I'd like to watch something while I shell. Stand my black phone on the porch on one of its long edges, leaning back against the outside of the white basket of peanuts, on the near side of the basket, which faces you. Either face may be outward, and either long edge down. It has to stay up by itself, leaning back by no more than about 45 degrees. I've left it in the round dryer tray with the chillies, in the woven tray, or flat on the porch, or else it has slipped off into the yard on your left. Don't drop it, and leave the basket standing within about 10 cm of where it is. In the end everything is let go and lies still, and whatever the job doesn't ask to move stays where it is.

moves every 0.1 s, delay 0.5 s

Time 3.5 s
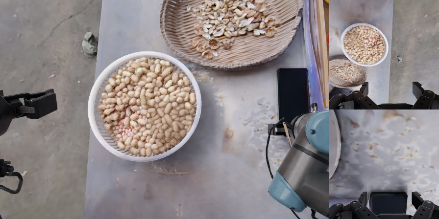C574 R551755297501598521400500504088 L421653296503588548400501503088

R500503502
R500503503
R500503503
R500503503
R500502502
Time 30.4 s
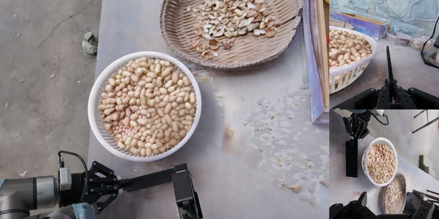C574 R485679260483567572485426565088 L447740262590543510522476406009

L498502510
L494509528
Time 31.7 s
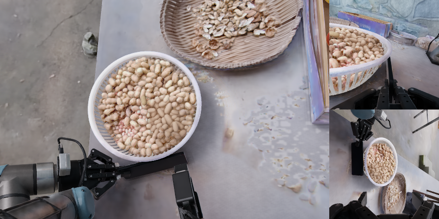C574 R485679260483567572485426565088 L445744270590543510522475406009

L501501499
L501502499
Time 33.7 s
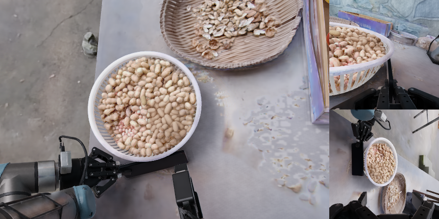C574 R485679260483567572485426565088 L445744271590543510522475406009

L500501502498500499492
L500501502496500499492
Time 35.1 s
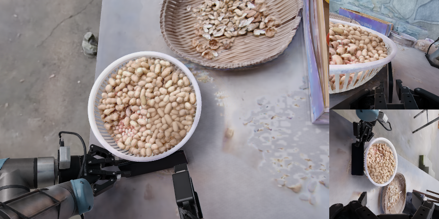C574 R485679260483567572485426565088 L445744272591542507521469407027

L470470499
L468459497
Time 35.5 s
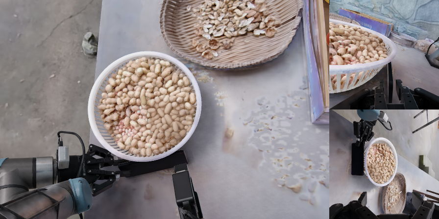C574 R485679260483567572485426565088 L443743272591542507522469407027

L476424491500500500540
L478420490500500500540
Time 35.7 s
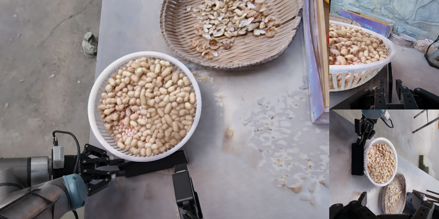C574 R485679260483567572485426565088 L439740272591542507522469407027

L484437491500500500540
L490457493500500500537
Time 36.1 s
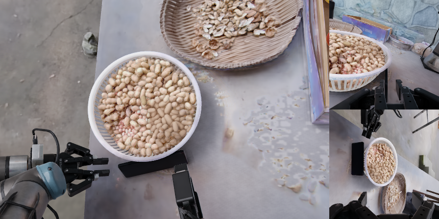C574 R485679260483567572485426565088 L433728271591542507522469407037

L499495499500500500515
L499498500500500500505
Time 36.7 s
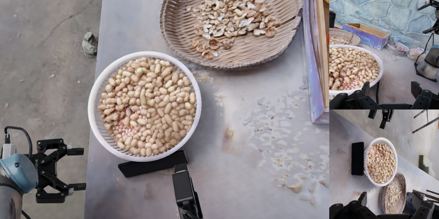C574 R485679260483567572485426565088 L429712269591542507522469407088

hold
hold
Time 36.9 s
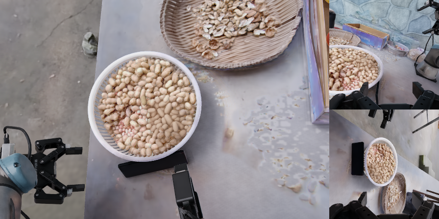C574 R485679260483567572485426565088 L429712269591542507522469407088

hold
hold
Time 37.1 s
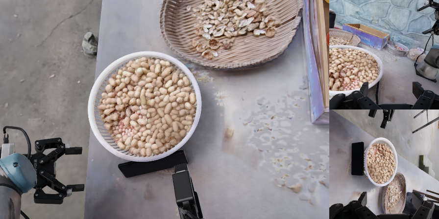C574 R485679260483567572485426565088 L429712269591542507522469407088

hold
hold
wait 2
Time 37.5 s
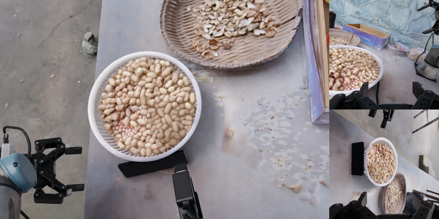C574 R485679260483567572485426565088 L429712269591542507522469407088

hold
hold
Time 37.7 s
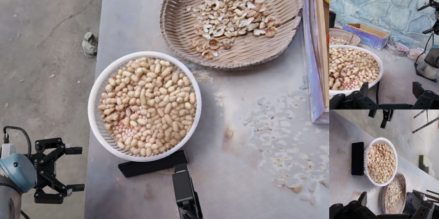C574 R485679260483567572485426565088 L429712269591542507522469407088

done
